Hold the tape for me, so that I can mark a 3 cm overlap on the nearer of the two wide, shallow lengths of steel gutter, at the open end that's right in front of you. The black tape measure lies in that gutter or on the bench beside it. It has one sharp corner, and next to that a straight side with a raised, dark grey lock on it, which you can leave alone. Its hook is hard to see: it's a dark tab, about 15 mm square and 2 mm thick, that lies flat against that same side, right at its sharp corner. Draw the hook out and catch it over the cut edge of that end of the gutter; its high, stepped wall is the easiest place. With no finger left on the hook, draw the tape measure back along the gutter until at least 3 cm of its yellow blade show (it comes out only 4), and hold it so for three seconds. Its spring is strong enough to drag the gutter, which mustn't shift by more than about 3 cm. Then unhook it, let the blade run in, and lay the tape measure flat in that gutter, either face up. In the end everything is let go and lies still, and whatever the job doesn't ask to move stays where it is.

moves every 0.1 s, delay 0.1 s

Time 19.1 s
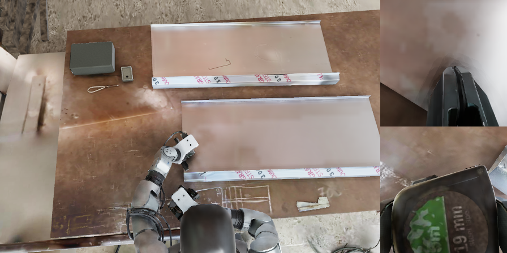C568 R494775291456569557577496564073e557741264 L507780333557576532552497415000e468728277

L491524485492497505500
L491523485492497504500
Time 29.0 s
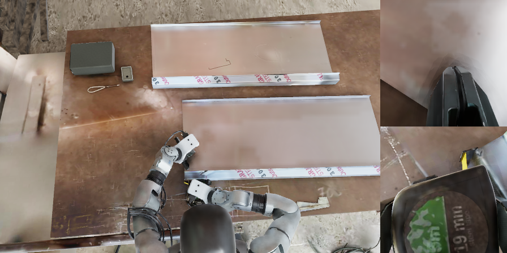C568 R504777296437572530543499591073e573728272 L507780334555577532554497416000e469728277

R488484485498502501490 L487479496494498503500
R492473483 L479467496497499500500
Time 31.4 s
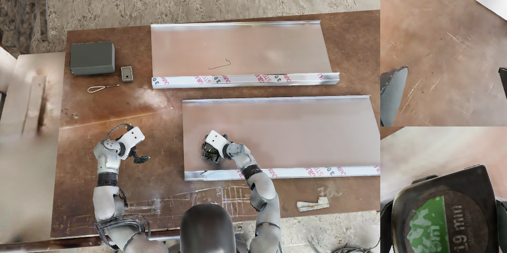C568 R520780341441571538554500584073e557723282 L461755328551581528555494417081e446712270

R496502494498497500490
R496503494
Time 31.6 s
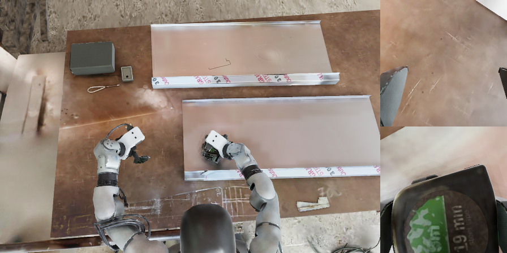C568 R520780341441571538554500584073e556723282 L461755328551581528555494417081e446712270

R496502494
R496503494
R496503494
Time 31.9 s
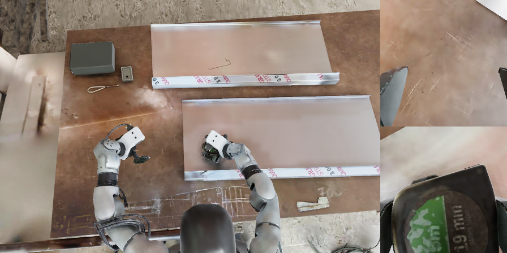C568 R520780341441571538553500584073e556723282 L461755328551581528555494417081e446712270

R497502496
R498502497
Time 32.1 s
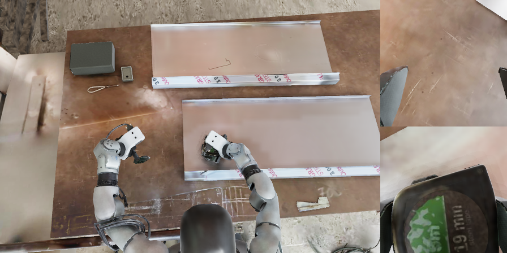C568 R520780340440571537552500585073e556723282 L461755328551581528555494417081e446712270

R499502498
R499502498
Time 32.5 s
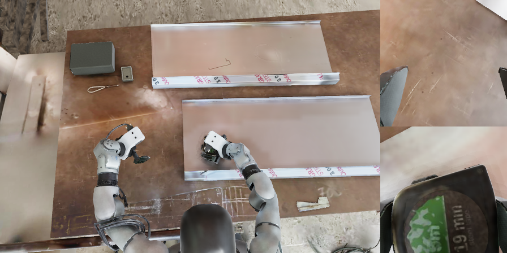C568 R519780340440571536552500586073e556723282 L461755328551581528555494417081e446712270

R501501499500501500508
R501498503
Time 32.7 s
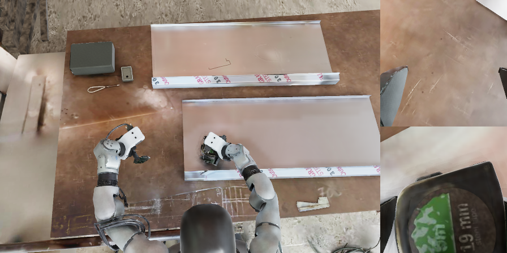C568 R519781339440572535551501586081e556723282 L461755328551581528555494417081e446712270

R501498503
R502499503
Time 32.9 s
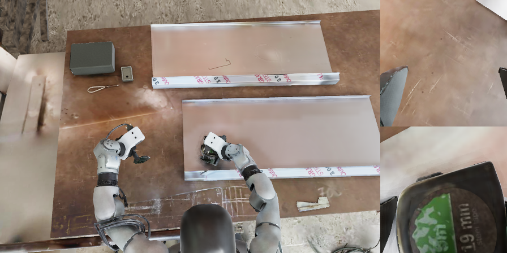C568 R519781339440572535551501586081e556723282 L461755328551581528555494417081e446712270

R501498502
R502493501
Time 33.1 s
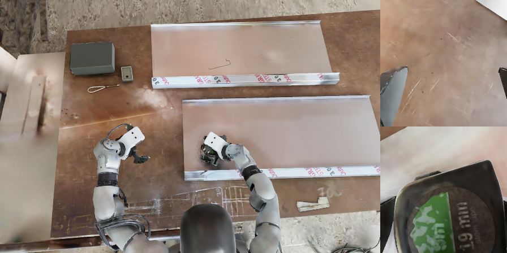C568 R520781339440572536552501585081e557723282 L461755328551581528555494417081e446712270

R501489499
R505478496
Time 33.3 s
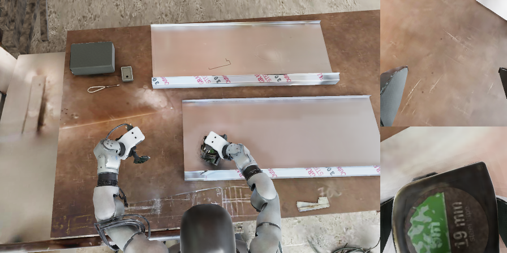C568 R520780340440571536552500585081e558723282 L461755328551581528555494417081e446712270

R507469493
R510460490
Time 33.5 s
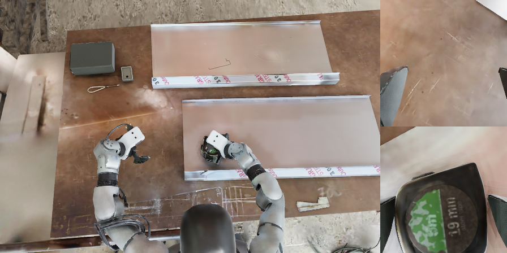C568 R522776339441572537553499585081e562721282 L461755328551581528555494417081e446712270

R510456487
R507462488
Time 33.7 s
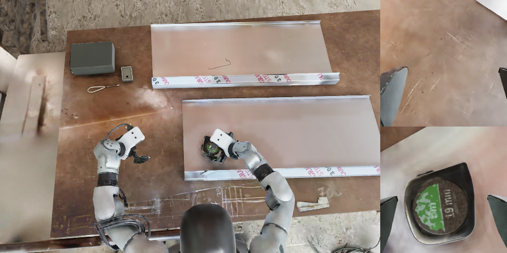C568 R525769338441572537553500585081e569717281 L461755328551581528555494417081e446712270

R503470491
R499483496
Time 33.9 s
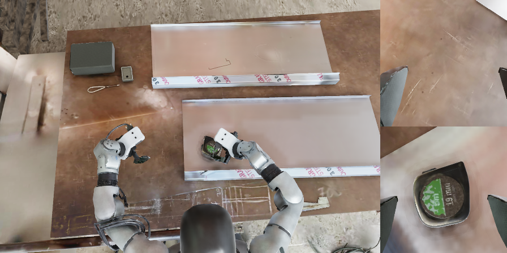C568 R527763335441572536552500585081e573714280 L461755328551581528555494417081e446712270

R499490500
R499494502
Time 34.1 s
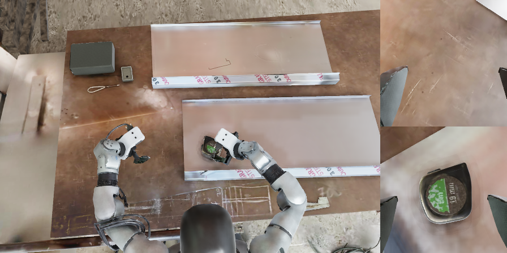C568 R527761334441572535552501585081e574713279 L461755328551581528555494417081e446712270

R499494503
R500494503
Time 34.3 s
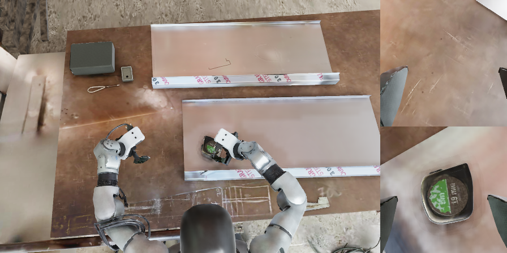C568 R527761334440572535552501586081e574713279 L461755328551581528555494417081e446712270

R500495503
R500496503
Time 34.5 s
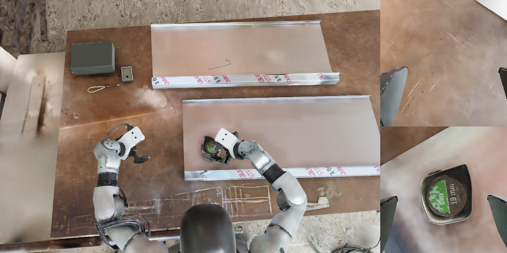C568 R527760335440572535552501585081e574713279 L461755328551581528555494417081e446712270

R500498502
hold
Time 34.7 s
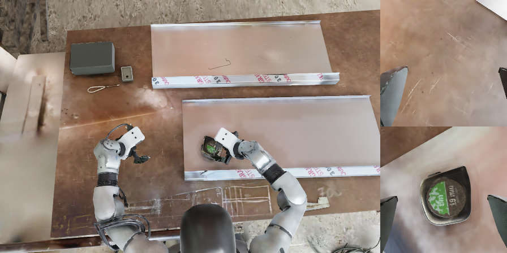C568 R527760335440572536552501585081e574713280 L461755328551581528555494417081e446712270

hold
hold
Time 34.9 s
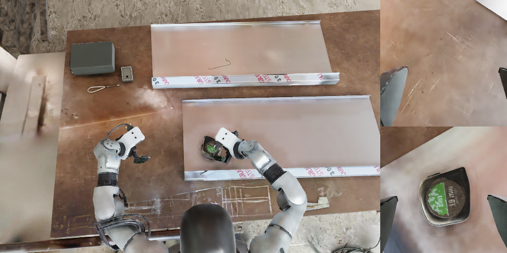C568 R527760335440571536552501585081e574712280 L461755328551581528555494417081e446712270

hold
hold
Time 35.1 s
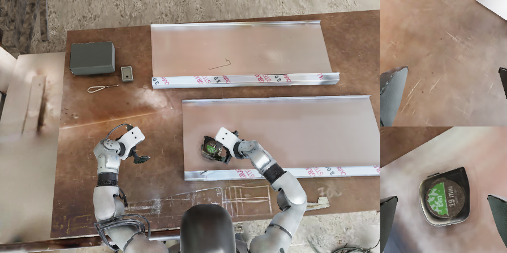C568 R527760335440571536552501585081e574712280 L461755328551581528555494417081e446712270

hold
hold
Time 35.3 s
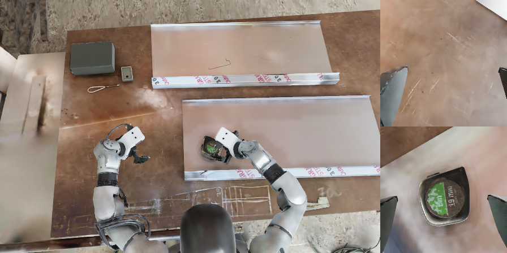C568 R527760335440571536552501585081e574712280 L461755328551581528555494417081e446712270

hold
hold
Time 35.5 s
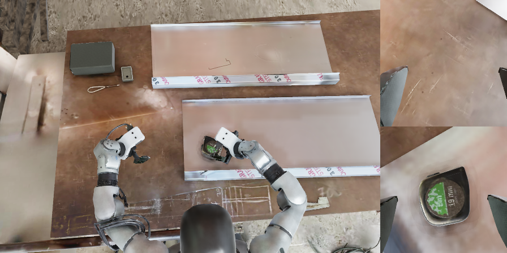C568 R527760335440571536552501585081e574712280 L461755328551581528555494417081e446712270

hold
hold
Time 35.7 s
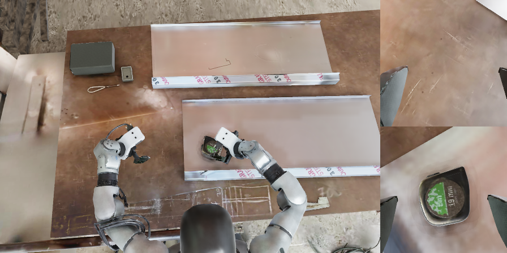C568 R527760335440571536552501585081e574712280 L461755328551581528555494417081e446712270

hold
hold
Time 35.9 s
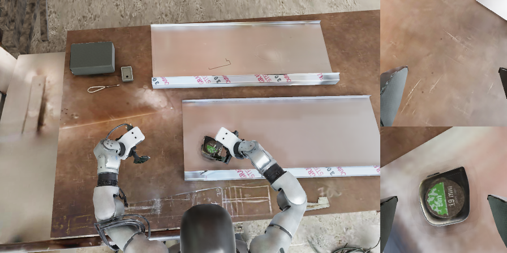C568 R527760335440571536552501585081e574712280 L461755328551581528555494417081e446712270

done
